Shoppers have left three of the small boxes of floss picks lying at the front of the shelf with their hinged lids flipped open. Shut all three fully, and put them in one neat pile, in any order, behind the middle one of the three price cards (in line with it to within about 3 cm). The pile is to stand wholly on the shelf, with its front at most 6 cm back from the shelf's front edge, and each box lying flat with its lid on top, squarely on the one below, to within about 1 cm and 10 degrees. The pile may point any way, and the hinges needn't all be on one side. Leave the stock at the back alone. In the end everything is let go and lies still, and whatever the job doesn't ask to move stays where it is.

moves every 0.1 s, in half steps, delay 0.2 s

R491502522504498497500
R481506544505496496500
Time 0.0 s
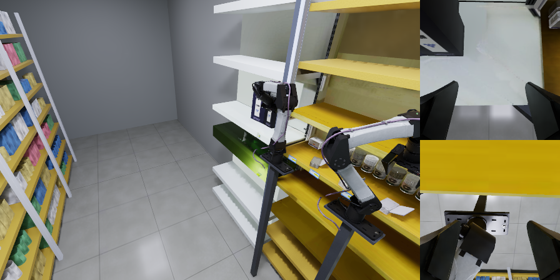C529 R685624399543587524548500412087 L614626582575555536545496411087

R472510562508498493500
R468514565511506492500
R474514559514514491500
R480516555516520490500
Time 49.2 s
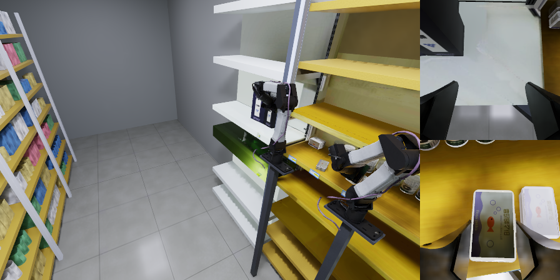C529 R689664450588538529532499405052 L614626582575555536545496411087

R508498493
R515498485498498499490
R524498472498496499490
R525498466498492499490
R528498465498492499490
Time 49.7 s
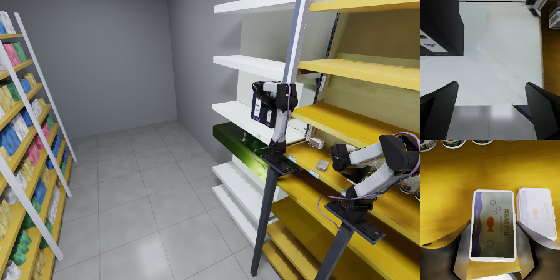C529 R692664448588539528531498405052 L614626582575555536545496411087

R526498468498490499490
R524500472498490499490
R520500474498490499490
R513500489500490500490
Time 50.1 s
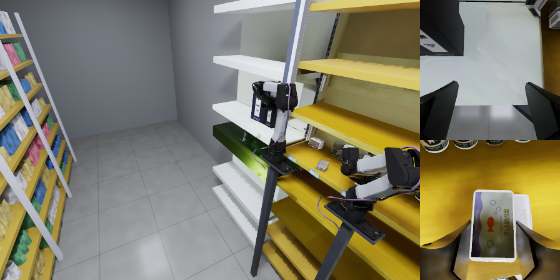C529 R697664440588538528531498405052 L614626582575555536545496411087

R508500493501490498490
R507500495503490499490
R506500497503492499490
R504496500505494498490
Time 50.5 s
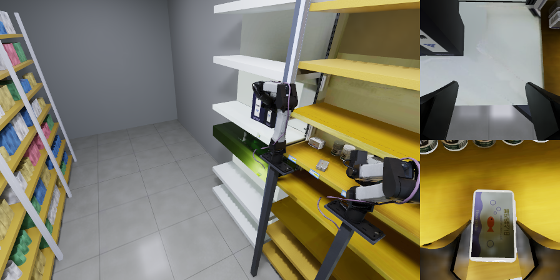C529 R700664436588538529532496405052 L614626582575555536545496411087

R504496502505494498490
R504500502507496499490
R503502504507498499490
R502502510507496499490
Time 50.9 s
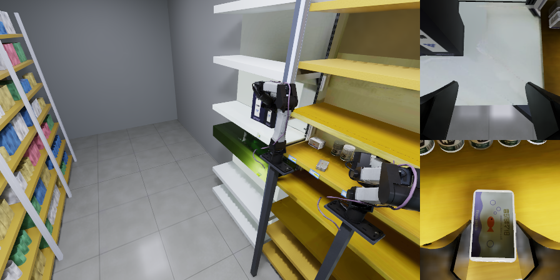C529 R701664434588538529532496405052 L614626582575555536545496411087

R501502512509496500490
R501502512509498500490
R499504511507498499490
R497506510506498501490
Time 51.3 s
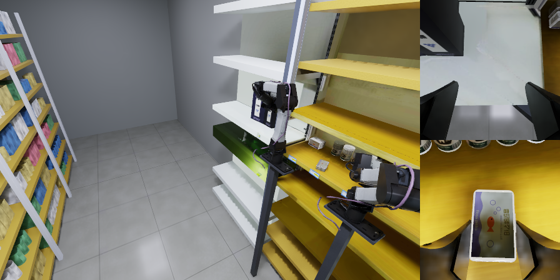C529 R702665434588537529532498405052 L614626582575555536545496411087

R496506507
R498502508506498501490
R498500508506498501490
R497498510506498501490
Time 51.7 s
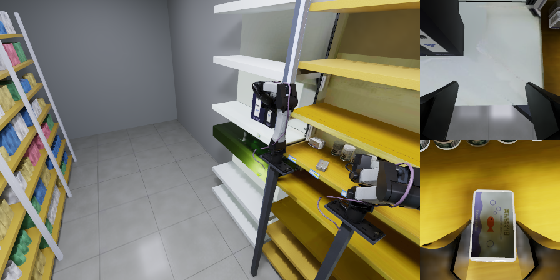C529 R702666434588538529532497405052 L614626582575555536545496411087

R497500510506498501490
R497498510506498501490
R498498508506498501490
R500498509506498501490
R498498508506498501490
R499498506
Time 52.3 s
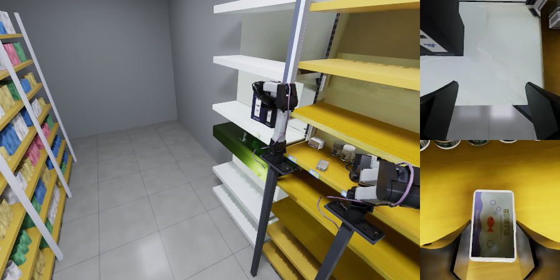C529 R701666434588538530533498406052 L614626582575555536545496411087

hold
hold
hold
hold
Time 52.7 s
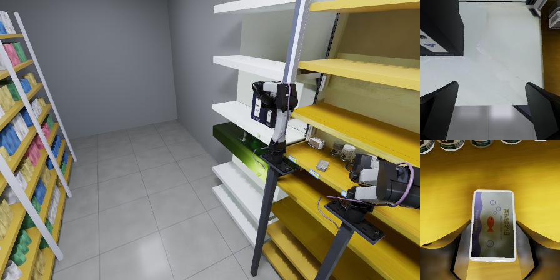C529 R701666435587537531533500406052 L614626582575555536545496411087

hold
R501502498
R501504498
R501502498500500500529
R500500500500500500529
R501500498500500500521
